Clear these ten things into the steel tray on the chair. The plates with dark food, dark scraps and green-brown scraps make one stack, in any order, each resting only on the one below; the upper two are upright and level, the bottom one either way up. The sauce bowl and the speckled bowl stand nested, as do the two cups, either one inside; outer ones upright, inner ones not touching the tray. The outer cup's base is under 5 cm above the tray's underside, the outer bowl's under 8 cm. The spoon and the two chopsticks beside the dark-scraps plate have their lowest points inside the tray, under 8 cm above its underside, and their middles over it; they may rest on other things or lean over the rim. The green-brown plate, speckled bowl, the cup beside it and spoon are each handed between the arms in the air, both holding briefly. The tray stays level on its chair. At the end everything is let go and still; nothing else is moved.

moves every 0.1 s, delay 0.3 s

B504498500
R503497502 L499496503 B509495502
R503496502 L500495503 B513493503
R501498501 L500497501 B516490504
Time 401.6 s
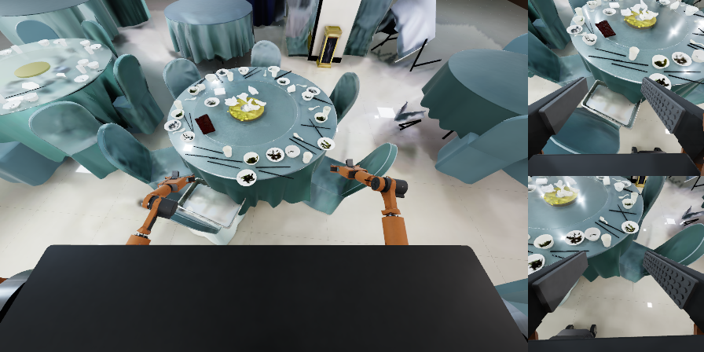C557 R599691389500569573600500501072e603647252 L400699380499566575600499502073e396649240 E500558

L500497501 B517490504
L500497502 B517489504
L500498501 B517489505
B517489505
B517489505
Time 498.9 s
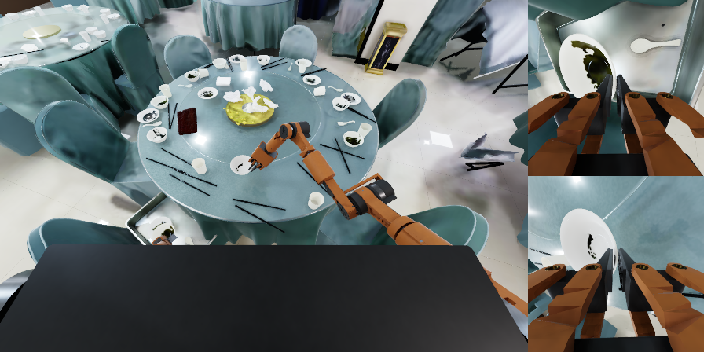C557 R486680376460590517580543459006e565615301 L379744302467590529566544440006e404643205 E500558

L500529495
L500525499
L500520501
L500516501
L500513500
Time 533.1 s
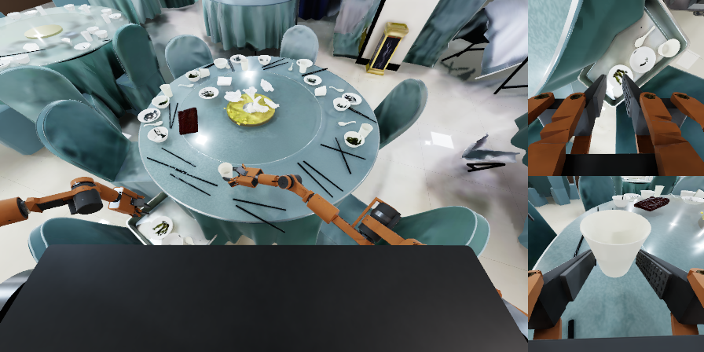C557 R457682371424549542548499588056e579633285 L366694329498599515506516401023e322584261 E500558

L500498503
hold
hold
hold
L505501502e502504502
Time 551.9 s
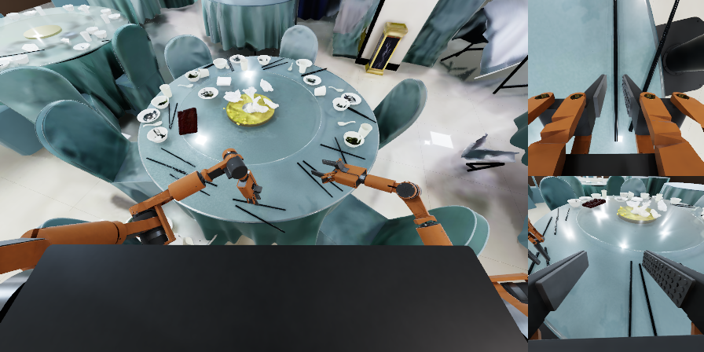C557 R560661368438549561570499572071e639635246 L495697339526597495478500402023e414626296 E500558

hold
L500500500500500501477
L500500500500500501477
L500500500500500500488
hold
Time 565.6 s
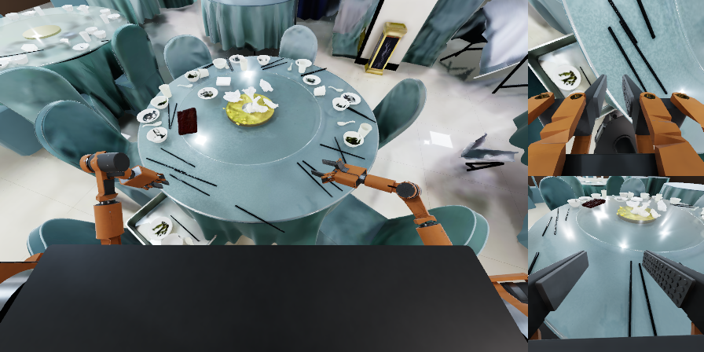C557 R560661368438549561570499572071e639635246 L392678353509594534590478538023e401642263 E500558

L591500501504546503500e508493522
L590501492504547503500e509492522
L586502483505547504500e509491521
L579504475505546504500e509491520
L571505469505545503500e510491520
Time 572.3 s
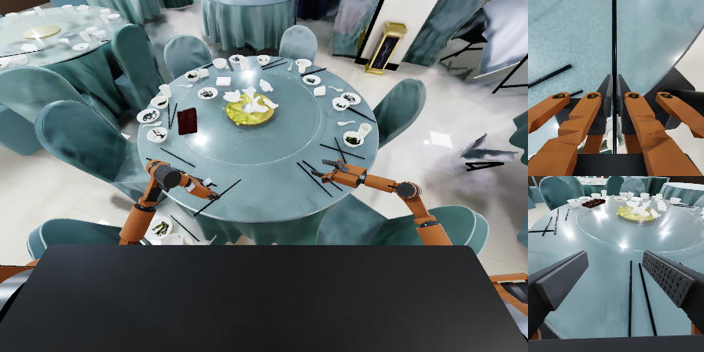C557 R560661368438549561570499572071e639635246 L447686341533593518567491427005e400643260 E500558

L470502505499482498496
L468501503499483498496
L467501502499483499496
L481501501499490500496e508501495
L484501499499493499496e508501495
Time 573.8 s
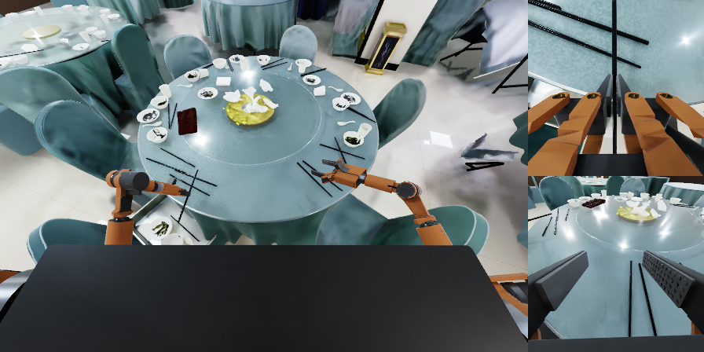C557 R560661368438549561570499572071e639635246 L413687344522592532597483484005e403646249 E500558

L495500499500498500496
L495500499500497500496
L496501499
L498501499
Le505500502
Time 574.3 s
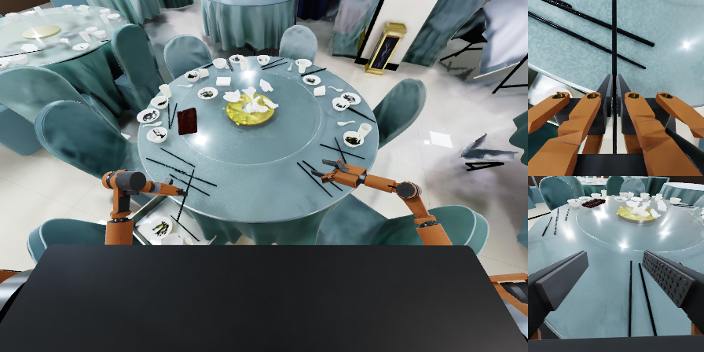C557 R560661368438549561570499572071e639635246 L410687344521592534598482488005e405646249 E500558

Le505500503
hold
hold
hold
L486500497499493499496
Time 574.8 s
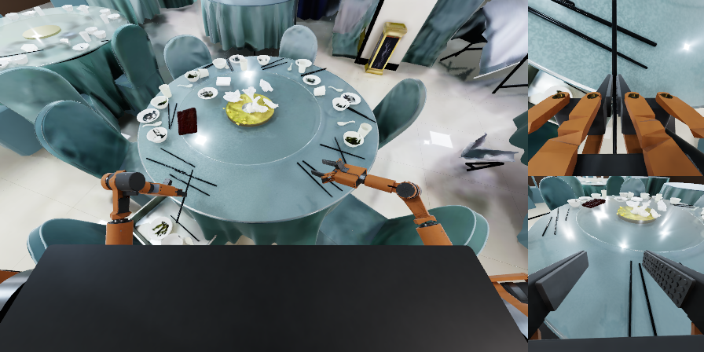C557 R560661368438549561570499572071e639635246 L409688344520592534598482489005e406646248 E500558

L471500493499487499496
L468501491499486499496
L468502490499485498496
L468504490499484498496
L469506489499483499496
L471511490499483499496
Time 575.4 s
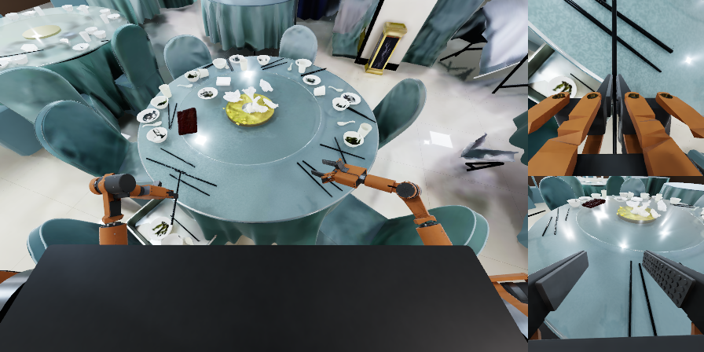C557 R560661368438549561570499572071e639635246 L398688341516592536598480508005e406646246 E500558

L473515490498482498496
L476519491499482498496e516500496
L479524492499483498496
L486529494499487498496
L491532496499491499496
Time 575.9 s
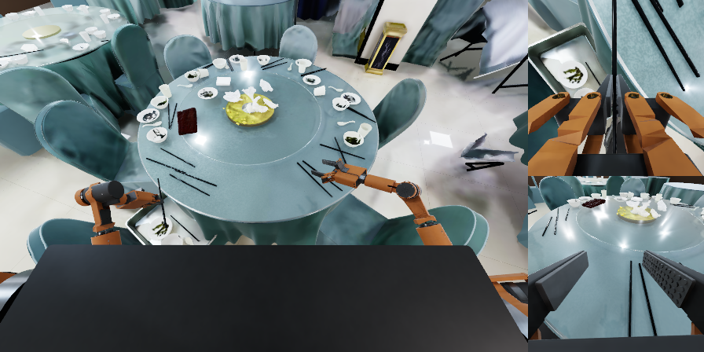C557 R560661368438549561570499572071e639635246 L381692336506592538589478540005e410646242 E500558

L492533495499492499496
L496534497500493499496e500501488
L501534499500494500496e499501489
L502534498499495500496
L504534499499495499496
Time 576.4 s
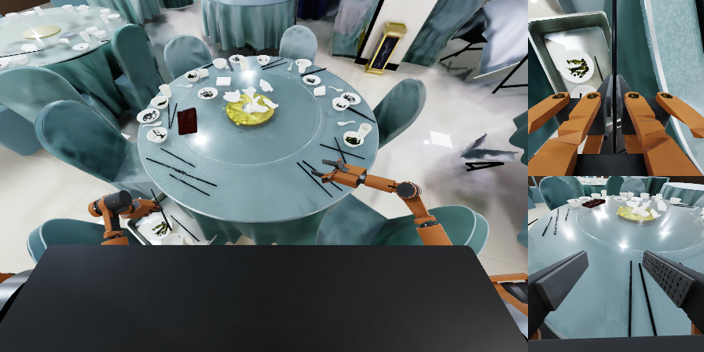C557 R560661368438549561570499572071e639635246 L375709333500593537577476559005e415646239 E500558

L506533501499495499496
L506533501500495500496e498501496
L506533501500495500496e495501495
L505534499499496500496
L506533500499495499496
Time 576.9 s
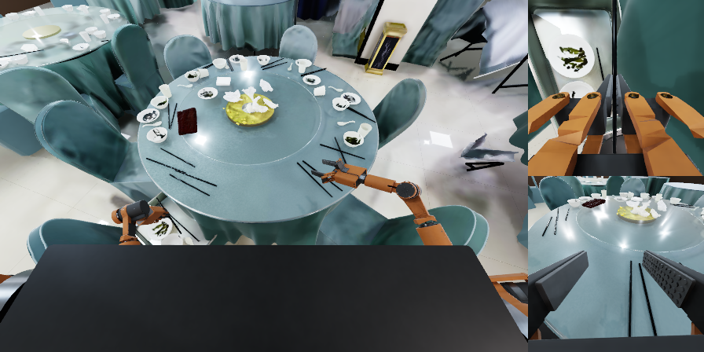C557 R560661368438549561570499572071e639635246 L377727333497593536570476567005e417646236 E500558

L506532501500495499496
L506532502500495500496e496500505
L506533501499495500496e493501507
L504533501500498500496
L502533501500498500496
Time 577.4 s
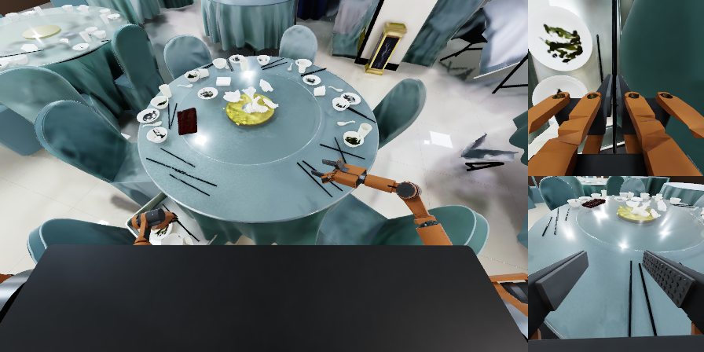C557 R560661368438549561570499572071e639635246 L380746333495593535563476574005e417646238 E500558

L502532501
L502518502
L500514501
L500519499e488500508
L500518500e488500508
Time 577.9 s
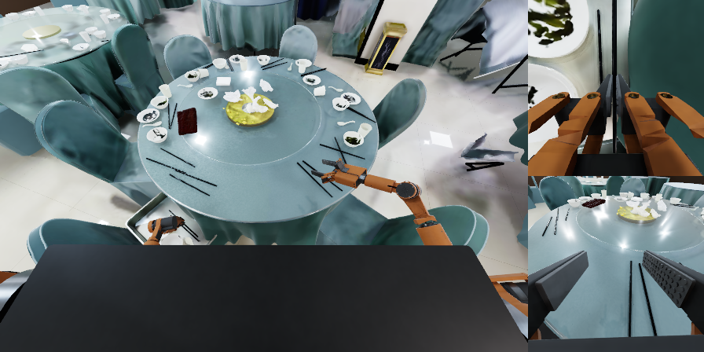C557 R560661368438549561570499572071e639635246 L382763333493594534559476577005e414646244 E500558

L500515500
L501511501
L501508501
L500507500
L500506501
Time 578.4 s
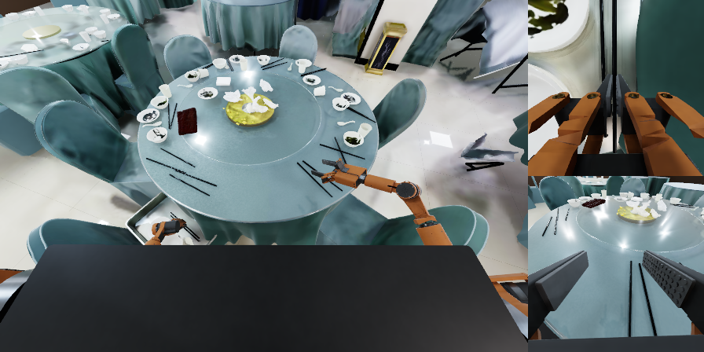C557 R559661368438549561570499572071e639635246 L381772333493594534559476577005e410646248 E500558

L500503500
L500503500
L501505500
L501505501
L501505500
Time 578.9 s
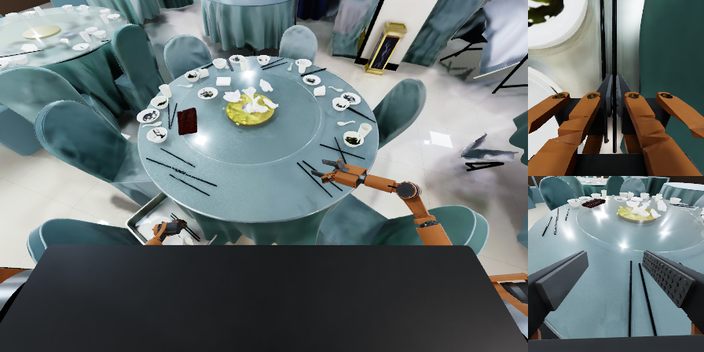C557 R559661368438549561570499572071e639635246 L381775333493594534559476577005e409645251 E500558

L501502500
hold
hold
hold
L501501500500500500514
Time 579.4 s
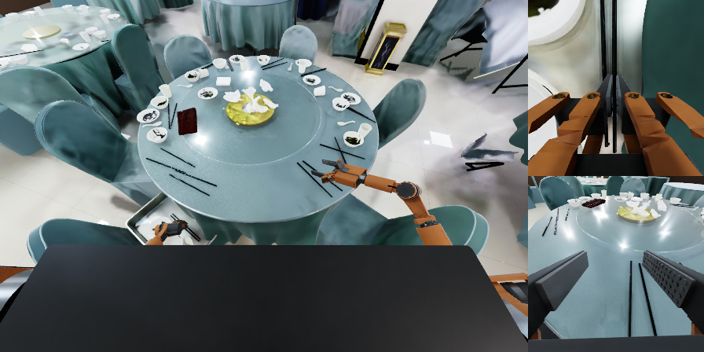C557 R559661368438549561570499572071e639635246 L381777333493594534559476577005e408645253 E500558

L500500500500500500513
L500500500500500500511
hold
hold
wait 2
L501486496
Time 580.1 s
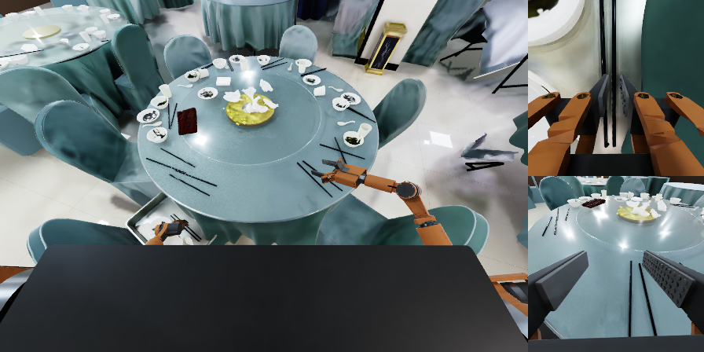C557 R559661368438549561570499572071e639635246 L381777334493594534559476577016e409645252 E500558

L501472492
L501460492
L499450495
L489449498500499500514
L481452501500499500514
L476454502500500499509e477501489
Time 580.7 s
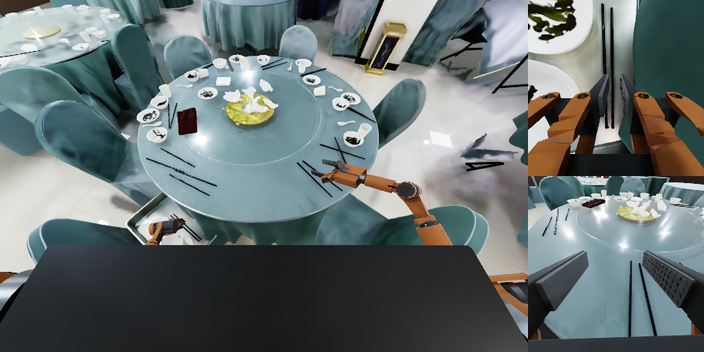C557 R559661368438549561570499572071e639635246 L381762332493594534559476577016e412646242 E500558

L471454503e471500493
L469455503
L471455505
L471454504
L470454504
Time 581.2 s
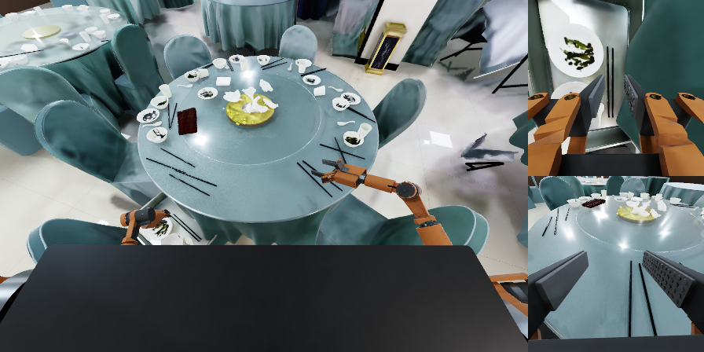C557 R559661368438549561570499572071e639635246 L369736333493594534558476578029e405646235 E500558

L473460504
L477465504
L487481502
L497496501
hold
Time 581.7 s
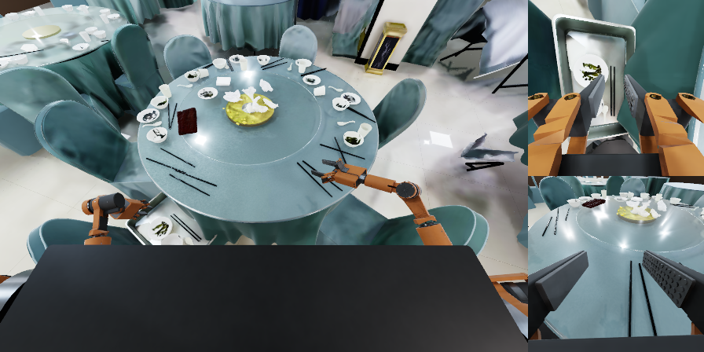C557 R559661368438549561570499572071e639635246 L355713335494594534558476578029e394645238 E500558

hold
hold
hold
hold
hold
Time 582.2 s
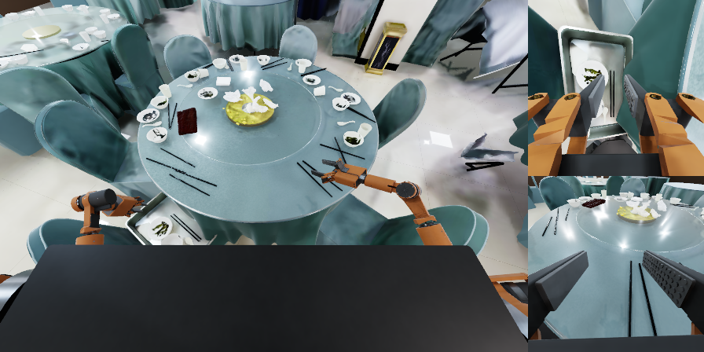C557 R559661368438549561570499572071e639635246 L352709336493593535558475578029e391645239 E500558

hold
hold
hold
hold
hold
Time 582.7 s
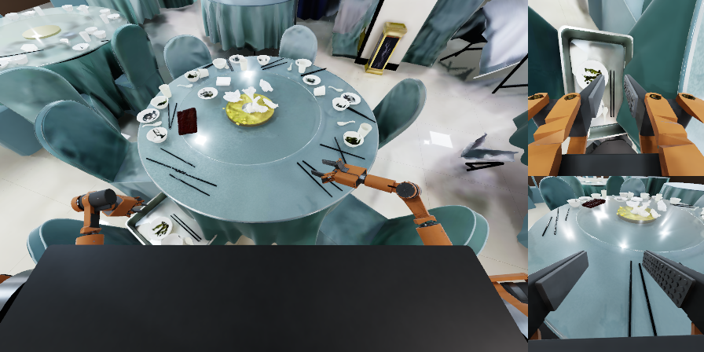C557 R559661368438549561570499572071e639635246 L352709336493593535558475578029e391645239 E500558

hold
hold
hold
hold
hold
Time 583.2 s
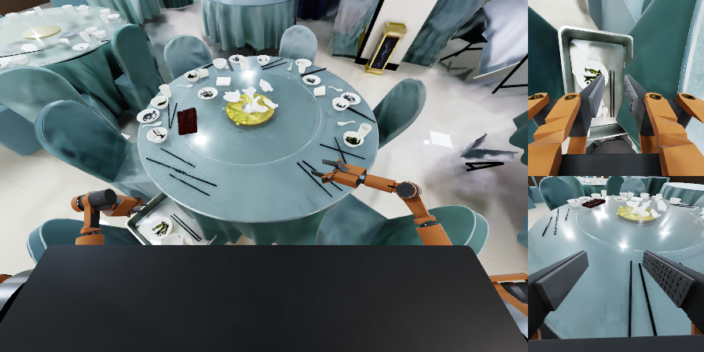C557 R559661368438549561570499572071e639635246 L352709336493593535558475578029e391645239 E500558

done
